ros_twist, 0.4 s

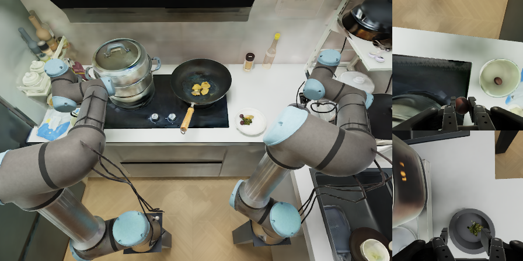R 521 -553 191, 0 -22 -98, 8 97 -22, 55. L 592 539 184, 20 0 -98, -6 100 -1, 23. Camera -97 48 1067, 50 -2 -87, -5 -100 0

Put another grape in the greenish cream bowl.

right_twist: {linear: {x: 0.000, y: 0.000, z: 0.000}, angular: {x: 0.00, y: 0.00, z: 0.00}}
right_gripper: {position: 0.056}
left_twist: {linear: {x: -0.042, y: 0.151, z: -0.121}, angular: {x: -0.01, y: -0.02, z: 0.02}}
left_gripper: {position: 0.023}
